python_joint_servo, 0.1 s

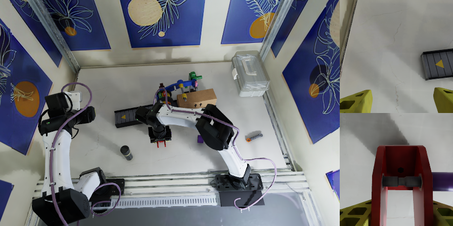R joints 59 120 93 -62 0 53, 205 36 50, -1 0 -100, 9 -100 0, 40. L joints 16 54 55 -48 8 9, 271 361 228, 68 6 -73, 8 -100 0, 60. Camera -196 -23 941, 53 1 -85, -3 -100 -3
right.servo_j([1.035, 2.098, 1.617, -1.082, -0.003, 0.933])
right.gripper.move(0.040)
left.servo_j([0.285, 0.946, 0.956, -0.831, 0.133, 0.160])
left.gripper.move(0.060)

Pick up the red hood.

right.servo_j([1.036, 2.069, 1.660, -1.145, 0.004, 0.927])
right.gripper.move(0.028)
left.servo_j([0.227, 1.010, 1.030, -0.938, 0.174, 0.093])
left.gripper.move(0.074)
